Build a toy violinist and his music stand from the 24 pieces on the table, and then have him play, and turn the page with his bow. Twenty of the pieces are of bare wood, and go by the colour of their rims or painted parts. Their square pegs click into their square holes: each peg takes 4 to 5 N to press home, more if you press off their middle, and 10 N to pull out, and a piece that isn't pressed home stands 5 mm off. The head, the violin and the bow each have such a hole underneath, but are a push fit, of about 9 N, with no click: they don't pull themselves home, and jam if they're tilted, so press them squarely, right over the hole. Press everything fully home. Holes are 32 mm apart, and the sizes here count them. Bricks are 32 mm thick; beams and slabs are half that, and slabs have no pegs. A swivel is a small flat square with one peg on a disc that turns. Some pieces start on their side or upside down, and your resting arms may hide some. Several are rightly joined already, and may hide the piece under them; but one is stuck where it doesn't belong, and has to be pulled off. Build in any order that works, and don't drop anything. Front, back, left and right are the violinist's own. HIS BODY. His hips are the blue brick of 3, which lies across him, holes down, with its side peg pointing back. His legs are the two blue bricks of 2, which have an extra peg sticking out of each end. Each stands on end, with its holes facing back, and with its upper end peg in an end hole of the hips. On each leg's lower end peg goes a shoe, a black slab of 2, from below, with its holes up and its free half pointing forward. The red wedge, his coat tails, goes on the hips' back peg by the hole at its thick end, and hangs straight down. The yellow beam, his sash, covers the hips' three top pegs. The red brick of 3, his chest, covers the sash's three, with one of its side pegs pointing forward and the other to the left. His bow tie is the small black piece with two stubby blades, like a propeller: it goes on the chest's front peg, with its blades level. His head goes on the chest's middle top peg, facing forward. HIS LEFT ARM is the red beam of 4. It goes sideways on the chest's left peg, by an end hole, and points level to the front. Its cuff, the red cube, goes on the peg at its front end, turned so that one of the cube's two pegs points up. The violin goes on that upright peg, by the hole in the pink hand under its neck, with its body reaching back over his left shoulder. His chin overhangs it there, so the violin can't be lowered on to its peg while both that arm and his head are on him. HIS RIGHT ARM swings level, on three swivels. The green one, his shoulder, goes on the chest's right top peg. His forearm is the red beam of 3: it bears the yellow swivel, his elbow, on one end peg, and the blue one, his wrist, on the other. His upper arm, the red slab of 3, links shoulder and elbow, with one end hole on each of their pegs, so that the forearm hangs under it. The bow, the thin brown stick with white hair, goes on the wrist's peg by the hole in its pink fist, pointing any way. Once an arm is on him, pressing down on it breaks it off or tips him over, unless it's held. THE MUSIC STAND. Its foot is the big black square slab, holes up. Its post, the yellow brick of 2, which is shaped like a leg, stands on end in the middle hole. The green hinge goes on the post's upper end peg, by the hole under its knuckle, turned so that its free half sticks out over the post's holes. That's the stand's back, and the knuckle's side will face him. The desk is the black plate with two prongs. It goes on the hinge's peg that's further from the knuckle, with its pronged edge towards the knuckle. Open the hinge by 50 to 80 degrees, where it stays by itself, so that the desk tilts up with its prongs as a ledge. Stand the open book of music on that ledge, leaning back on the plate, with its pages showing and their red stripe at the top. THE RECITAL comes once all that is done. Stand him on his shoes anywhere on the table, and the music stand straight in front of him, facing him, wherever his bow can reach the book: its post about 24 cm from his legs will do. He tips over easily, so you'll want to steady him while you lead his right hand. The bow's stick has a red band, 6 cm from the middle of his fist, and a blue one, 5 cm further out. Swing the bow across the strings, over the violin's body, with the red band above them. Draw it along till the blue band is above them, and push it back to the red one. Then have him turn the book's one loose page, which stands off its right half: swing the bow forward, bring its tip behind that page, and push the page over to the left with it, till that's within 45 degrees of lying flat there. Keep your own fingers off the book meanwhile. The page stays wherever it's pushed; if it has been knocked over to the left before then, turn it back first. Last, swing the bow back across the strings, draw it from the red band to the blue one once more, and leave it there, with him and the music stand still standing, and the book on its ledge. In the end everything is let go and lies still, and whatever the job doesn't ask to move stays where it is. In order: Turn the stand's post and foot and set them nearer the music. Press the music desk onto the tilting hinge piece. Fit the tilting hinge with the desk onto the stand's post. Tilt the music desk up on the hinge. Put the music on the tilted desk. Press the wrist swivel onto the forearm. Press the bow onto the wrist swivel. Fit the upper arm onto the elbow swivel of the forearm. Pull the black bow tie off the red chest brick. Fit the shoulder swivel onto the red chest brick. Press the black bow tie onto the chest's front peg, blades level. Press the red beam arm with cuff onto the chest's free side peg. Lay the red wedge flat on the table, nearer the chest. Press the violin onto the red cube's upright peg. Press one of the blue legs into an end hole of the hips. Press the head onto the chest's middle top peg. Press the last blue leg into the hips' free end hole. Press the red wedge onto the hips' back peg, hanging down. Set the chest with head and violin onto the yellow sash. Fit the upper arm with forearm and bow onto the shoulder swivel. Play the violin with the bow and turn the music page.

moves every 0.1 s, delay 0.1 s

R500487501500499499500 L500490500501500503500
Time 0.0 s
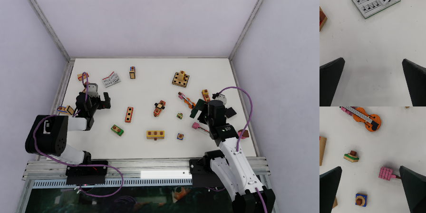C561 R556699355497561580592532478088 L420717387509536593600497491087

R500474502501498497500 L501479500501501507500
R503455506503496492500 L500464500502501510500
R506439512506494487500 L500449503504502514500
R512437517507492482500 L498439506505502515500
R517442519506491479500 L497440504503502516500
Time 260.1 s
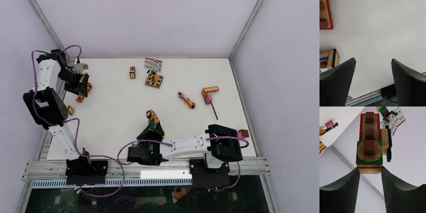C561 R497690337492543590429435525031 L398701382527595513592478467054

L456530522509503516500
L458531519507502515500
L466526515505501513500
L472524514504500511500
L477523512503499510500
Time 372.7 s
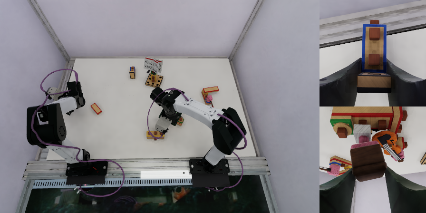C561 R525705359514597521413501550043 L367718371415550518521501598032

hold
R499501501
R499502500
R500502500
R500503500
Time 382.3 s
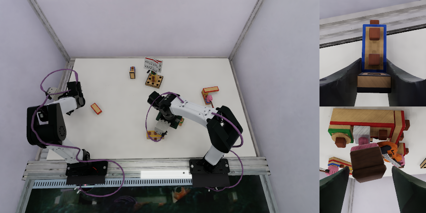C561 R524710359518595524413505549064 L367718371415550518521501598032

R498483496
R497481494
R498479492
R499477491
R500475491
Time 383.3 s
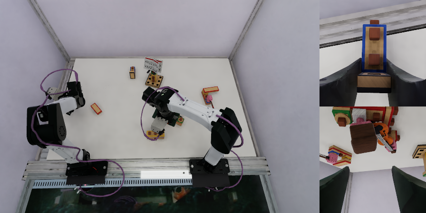C561 R518696356518595524411505545064 L367718371415550518521501598032

R473490489501502509500
R470498489499507515500
R475502491499507514500
R467503490498509519500
R462502491498510523500
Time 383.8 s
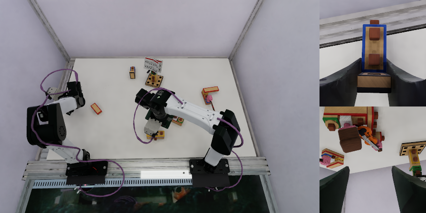C561 R509691352508596526411496545064 L367718371415550518521501598032

R458502490497513527500
R456501490496514530500
R459501489494514531500
R462501489493515532500
R467501488491515531494
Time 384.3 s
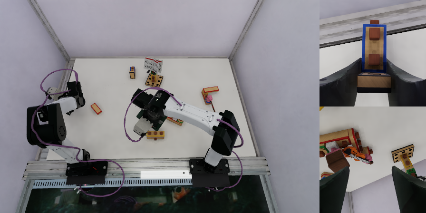C561 R498693349488597523420477556064 L367718371415550518521501598032

R470500488490515532494
R471499488489515532495
R473500488488514532500
R476498489487514532500
R477498491486514532500
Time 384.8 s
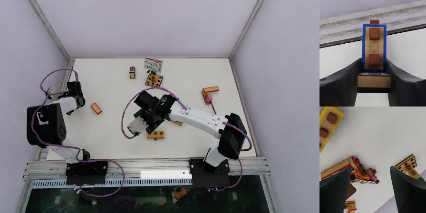C561 R491695344464592516439463570059 L367718371415550518521501598032

R480497491485513532500
R481496490485512532500
R483496490484511532500
R485495489484511532500
R488494489484510532500
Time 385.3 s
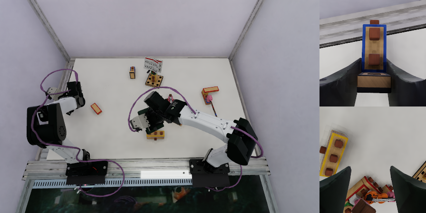C561 R489698341442581510462463585059 L367718371415550518521501598032

R490494489483509532500
R494494489483508532500
R496493490483507532500
R500494489483506532500
R503493489483505532500
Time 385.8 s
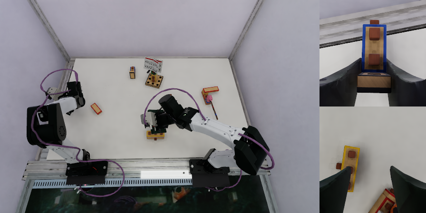C561 R493702338424564505485474595059 L367718371415550518521501598032

R505494488484504530500
R507494488485503529500
R506494489487501526500
R505494490490499524500
R500490492494498519500
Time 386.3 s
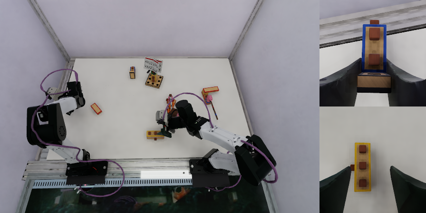C561 R500707335411544504501493600059 L367718371415550518521501598032

R499491492496497517500
R499493492497496515500
R501496493497497513500
R499499493498496510500
R497500493499495508500
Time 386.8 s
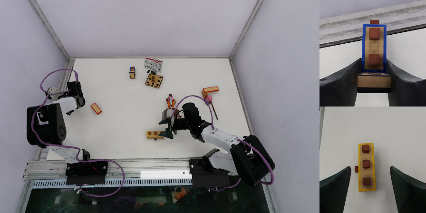C561 R501707334406533503503500600059 L367718371415550518521501598032

R496501493500495507500
R497504492500496506500
R498504492500496505500
R498501493500497505500
R498498494501497505500
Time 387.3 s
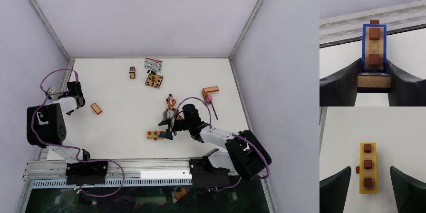C561 R501710334405530501502501600059 L367718371415550518521501598032

R498497493501497505500
R499497492500497504500
R499498492499497504500
R499498492499497504500
R499498493500497503500
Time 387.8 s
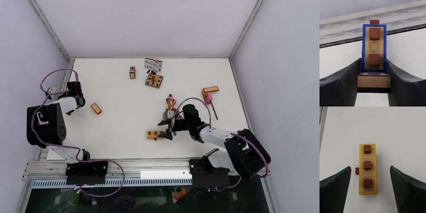C561 R500710333404529501501501600059 L367718371415550518521501598032

R499497496500498502500
R499497499
hold
hold
hold
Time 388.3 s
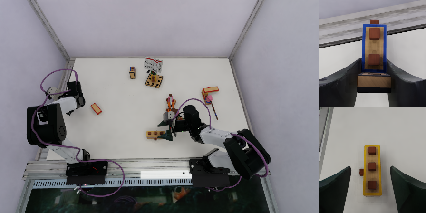C561 R500709332404526498499502600059 L367718371415550518521501598032

hold
R499502501
R498505501
R497507502
R497509502501501500500
R496509502
R495507502
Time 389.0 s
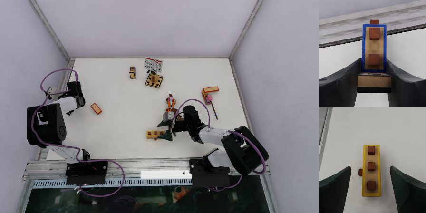C561 R500711332403526498498502600059 L367718371415550518521501598032

R495506504
R496507505
R496508505
R496509505501503499500
R495508504501503500500
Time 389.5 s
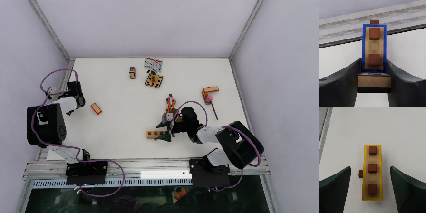C561 R498713332403525497497502600059 L367718371415550518521501598032

R495507505501503500500
R495507505501503500500
R495507506502503499500
R495506506502503499500
R496507505502503499500
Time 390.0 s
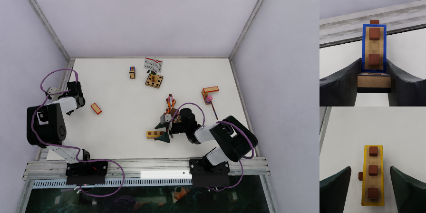C561 R496715331403525496497502600059 L367718371415550518521501598032

R496507506502503499500
R495508506501503499500
R497506505501503499500
R498504505501503500500
R498501506502503500500
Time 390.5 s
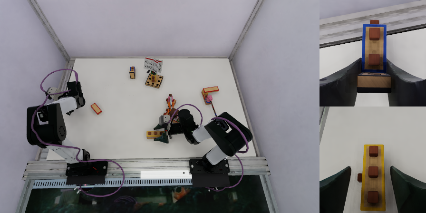C561 R495718331403526496497502600059 L367718371415550518521501598032

R499501505502503500500
R500503504501503499500
R500503504501503499500
R500503503500503499500
R500502502
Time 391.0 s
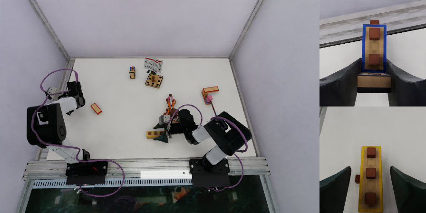C561 R495718332403525498498501600059 L367718371415550518521501598032

hold
hold
hold
hold
hold
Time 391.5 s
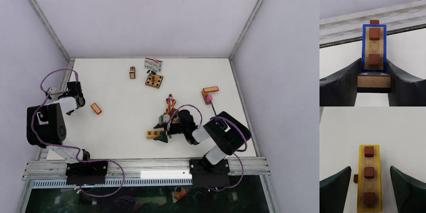C561 R495718333403526500500501600059 L367718371415550518521501598032

R500500500500499500460 L503487499497503504490
R500500500500499500460 L507474499493506508490
R500500500500499500460 L513465496489509513490
R500500500500499500470 L520456495487512517490
R500500500500499500470 L524457493487514519490
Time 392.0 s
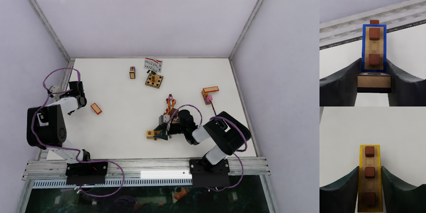C561 R495718333403526500500501600031 L370715371414547520527509596032

R500500500500499500470 L525462489486515520490
L526471484484515521490
L527479480483515521490
R499495499 L528482481484515521490
R499490499 L529482483486515520490
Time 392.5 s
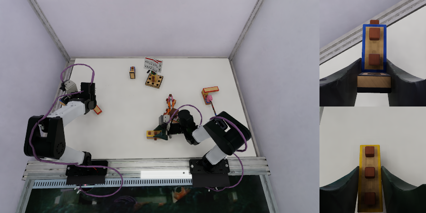C561 R495718333403526500500501600031 L382704368412533534544530585032

R500483499 L530482484488516519490
R500478500 L531483484488516519490
R499472502 L531485484489517519490
R498470503502500501490 L531486484489517518490
R498471503500501500490 L530488483490517518490
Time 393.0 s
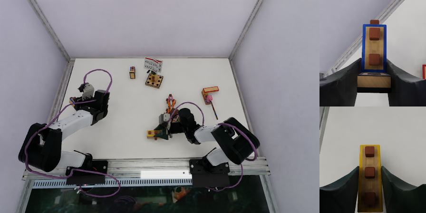C561 R495713332404526499499502600031 L396700364417522552555552565032

R499472503498502499490 L530488484491517518490
R499475505494506497490 L530489484491518518490
R500479507490509495490 L530490484491518517490
R502481509485513493490 L531490485492518517490
R502482511482516492490 L530490485492518517490
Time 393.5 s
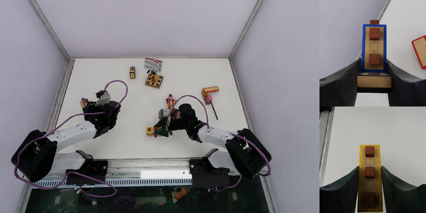C561 R495705333404528501502506600031 L410697359431515571558570542031

R503484513479518491490 L530493485492518517490
R504485514478520491490 L529493485492518517490
R505487515477521491490 L529493485493518517490
R507487516477522491490 L529493485493519517490
R507487517477522491490 L529493485494519518490
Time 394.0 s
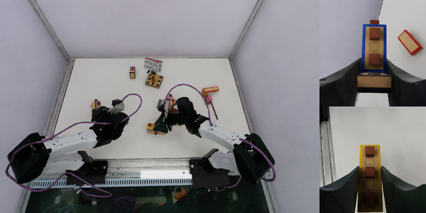C561 R496700337409540509522528593031 L424695355450511586553583520031

R506487517477522491490 L529493486494519518490
R506489517477521491490 L530493486494519518490
R507493518476522491490 L530493486495519518490
R508495518476522491490 L531493486495519518490
R509495518476522491490 L532494487495520519490
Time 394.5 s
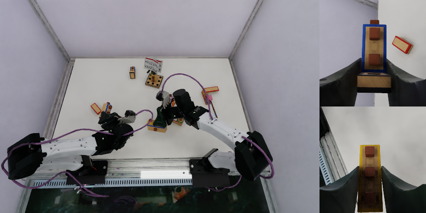C561 R496697341416553515543548577031 L437692350473510596538593501031

R508494518477522492490 L532494487495520519490
R508493518477522492490 L534494488496521519490
R508494517477522492490 L536494488496521519490
R508494517477521492490 L538494489496522519490
R508494517477521492490 L539494490496522520490
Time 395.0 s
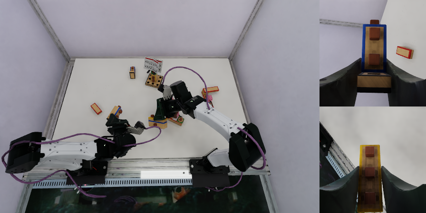C561 R498695347426565515563560550031 L448689345493511599515598490031

R508495516477521492490 L541493490497522520490
R508495516476521493490 L544492492497522520490
R508496515476521493490 L546490492498523519490
R508496514476521493490 L546489495499522518490
R508496514476521493490 L545490496500522517490
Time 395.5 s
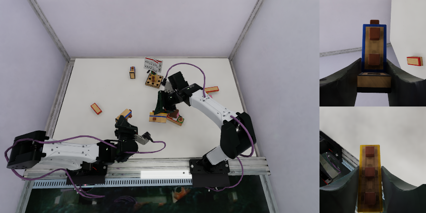C561 R499695353434575510575564517031 L460688342513516598486598486031

R507496512476521493490 L542493501500519516490
R507495513476521493490 L539494505500517515490
R507496512476521493490 L531494505500512509490
R507496511476521493490 L523493503500509504490
R507496510475520493490 L515492502500506499490
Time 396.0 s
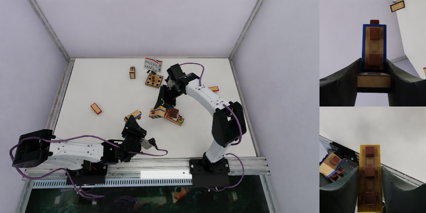C561 R500695359441581502580558484031 L470689342525521594463592489031

R506496509475520494490 L512492501500505497490
R505496508474520494490 L511492501500504496490
R504496505474521495490 L510493501500503496490
R501494502474520496490 L508493501500502496490
R498492501473520497490 L506495500500501497490
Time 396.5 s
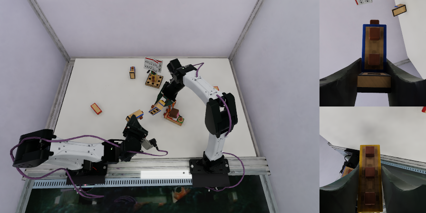C561 R501696364447585492577544453031 L472688342529521593462592491031

R494490498474519497490 L504497500
R492489495475519497490
R492489491479515498490
R491488489484512499490
R491488489488508500490
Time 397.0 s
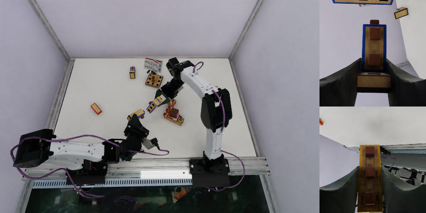C561 R500695365448584483567527430031 L474686343530520593464593491032

R491489489490507500490
R490489489491505500490
R490489489492505500490
R493489491494504500490
R495490493495503500490
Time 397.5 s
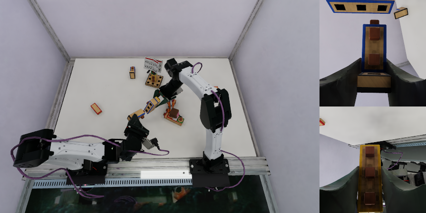C561 R497694363448583480562521425031 L474687343530520593464593491032

R497490495496502501490
R498491495497502501490
R498491495497501501490
R498491495497501501490
R498491495
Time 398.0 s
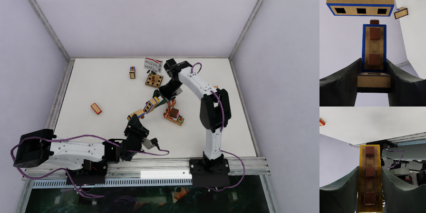C561 R496693362447582479561519423031 L474687343530520593464593491032

R499493496
R499496497
R500497498
R500498500
R500498501
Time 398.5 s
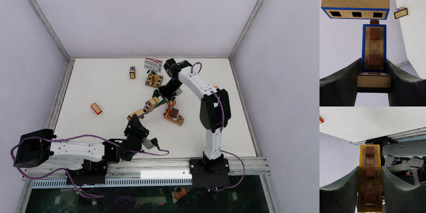C561 R496692361447581477561517422031 L474687343530520593464593491032

R500498501
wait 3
L500502502
L502504504
L502504504
L503502504
L503499503
L503498503
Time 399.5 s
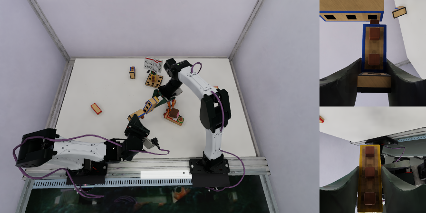C561 R496692361447581477561518422031 L474688343528521593462592491032

L503498502
L504498502
L504499501
L504499501
L503498501
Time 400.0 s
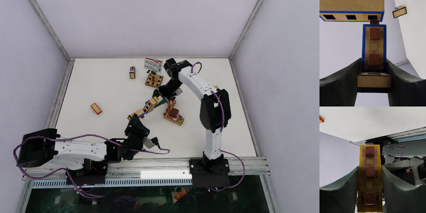C561 R496692361447581477561518422031 L474688344528521594463592491032

L502499501
hold
hold
hold
hold
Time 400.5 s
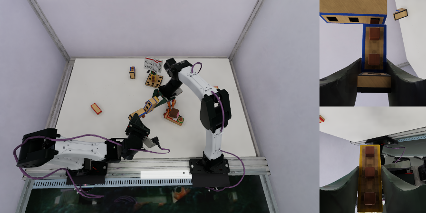C561 R496692361447581477561518422031 L475688344530520593464593491032

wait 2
L498501500
L498502500
L498502500
L498502500
L498502501
L499502501
L499502501
L500503501
L501503501
L502503502
